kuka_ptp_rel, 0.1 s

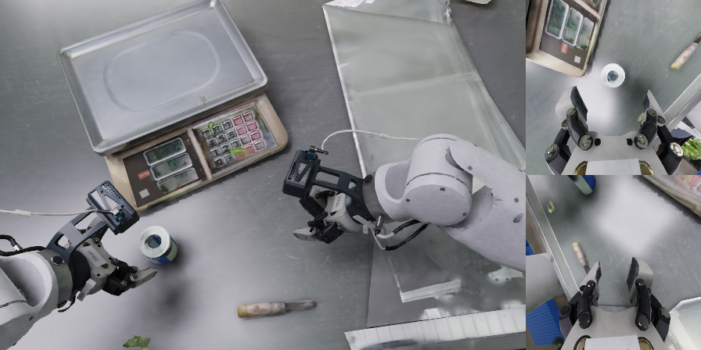R joints -13 -34 12 -109 11 -7 64, 396 -77 93, 7 64 -76, 85 -45 -29, 47. L joints 75 -26 -76 -128 14 -11 -68, 381 199 113, 39 -48 -79, -78 -63 0, 102. Camera 198 15 798, 38 -5 -92, -12 -99 0

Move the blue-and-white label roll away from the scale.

R: GRIP(48.3)
L: PTP_REL {A1 -0.25, A2 -1.28, A3 1.70, A4 0.51, A5 2.13, A6 0.13, A7 0.51}
L: GRIP(100.8)
